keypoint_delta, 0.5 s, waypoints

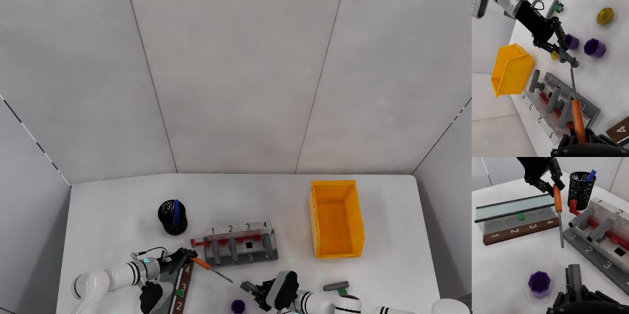R 65 1292 268, -57 77 30, 48 1 88, 18. L -124 1228 349, 63 67 39, -52 74 -43, 15. Camera 1359, 0 88 48, 100 0 0

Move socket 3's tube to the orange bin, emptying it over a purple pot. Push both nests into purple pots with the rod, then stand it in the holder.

R535453512521501537507499503 L451506467508479524491499511
